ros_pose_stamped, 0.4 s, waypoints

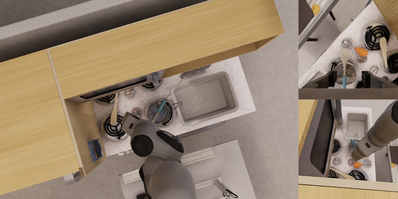R 335 -50 125, 19 -12 -98, 71 70 5, 48. Camera 348 -59 1348, 7 -2 -100, -29 -96 0
pose: {position: {x: 0.3353, y: -0.0500, z: 0.1245}, orientation: {x: 0.384, y: 0.917, z: -0.019, w: 0.109}}
gripper: {position: 0.0482}

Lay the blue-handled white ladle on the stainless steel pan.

pose: {position: {x: 0.3354, y: -0.0496, z: 0.1298}, orientation: {x: 0.384, y: 0.916, z: -0.017, w: 0.113}}
gripper: {position: 0.0485}
